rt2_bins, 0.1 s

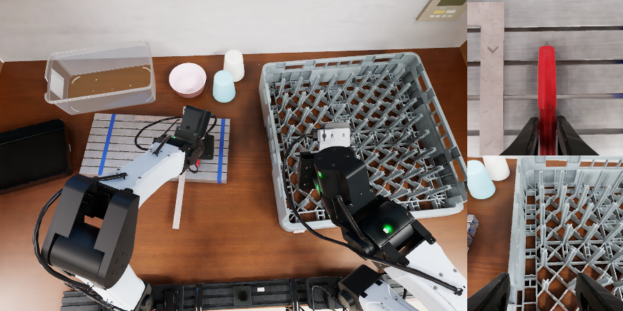R 293 -157 240, 80 0 -60, 1 -100 1, 47. L 402 111 51, 46 -4 -89, -9 -100 0, 15. Camera 71 25 795, 37 -2 -93, -4 -100 0

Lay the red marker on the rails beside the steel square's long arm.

0 128 128 128 128 128 128 122 129 128 131 127 126 128 166
